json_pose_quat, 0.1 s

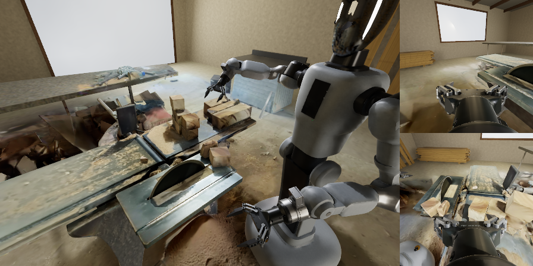R 311 -549 239, 71 39 -59, 48 -88 -1, 102. L 546 220 117, 96 -15 -24, -16 -99 -2, 102. Camera 761 528 720, -28 -80 -53, -94 33 0
{"right": {"position": [0.311, -0.549, 0.239], "rotation": [0.113, -0.866, -0.218, -0.436], "gripper": 0.102}, "left": {"position": [0.546, 0.220, 0.117], "rotation": [0.042, 0.786, -0.067, 0.613], "gripper": 0.102}}

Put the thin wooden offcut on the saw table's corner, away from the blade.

{"right": {"position": [0.314, -0.517, 0.222], "rotation": [0.107, -0.873, -0.212, -0.426]}}
